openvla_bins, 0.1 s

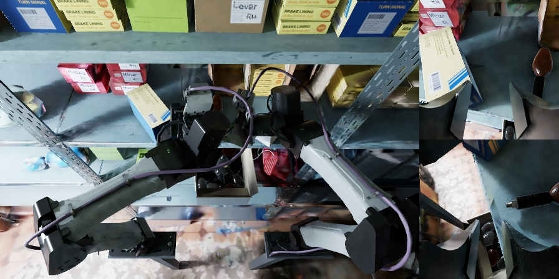R 50 -17 724, -91 -2 42, 28 -77 57, 28. L -63 -72 672, -24 -73 64, 97 -11 23, 51. Camera 679, 1 -52 -85

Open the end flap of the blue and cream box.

123 128 130 128 127 131 79 122 128 127 131 126 126 156
